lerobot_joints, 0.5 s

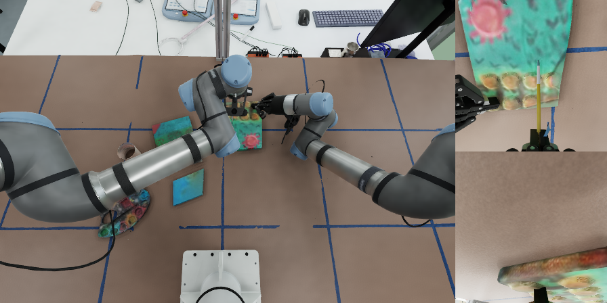R joints 45 -38 24 12 110 199, 692 -144 33, 39 64 -66, -86 51 0, 0. L joints -37 -160 -50 -113 -93 -243, 682 -49 128, 41 -2 -91, 5 100 0, 5. Camera 194 -4 829, 34 -2 -94, -1 -100 2
{"right_j1.pos": 44.6, "right_j2.pos": -37.5, "right_j3.pos": 24.4, "right_j4.pos": 12.3, "right_j5.pos": 110.4, "right_j6.pos": 199.4, "right_grip.pos": 0, "left_j1.pos": -37.2, "left_j2.pos": -160.4, "left_j3.pos": -49.7, "left_j4.pos": -112.6, "left_j5.pos": -93.1, "left_j6.pos": -243.1, "left_grip.pos": 5}

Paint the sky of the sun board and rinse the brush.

{"right_j1.pos": 44.4, "right_j2.pos": -37.5, "right_j3.pos": 24.3, "right_j4.pos": 12.0, "right_j5.pos": 110.5, "right_j6.pos": 199.4, "right_grip.pos": 0, "left_j1.pos": -37.6, "left_j2.pos": -160.0, "left_j3.pos": -52.2, "left_j4.pos": -110.4, "left_j5.pos": -93.4, "left_j6.pos": -242.8, "left_grip.pos": 0}
